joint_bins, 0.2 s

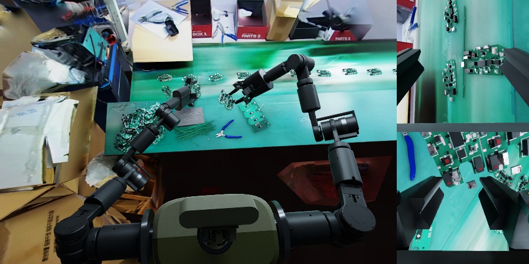R joints -17 78 61 -35 64 93 -121, 611 -173 145, 9 54 -84, 74 53 42, 38. L joints -130 -106 134 -52 -6 38 54, 729 9 53, 66 -48 -57, -66 0 -76, 76. Camera -8 44 1184, 40 -3 -92, -6 -100 0

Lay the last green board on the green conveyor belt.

128 128 128 128 128 128 128 106 134 130 132 108 133 143 125 255
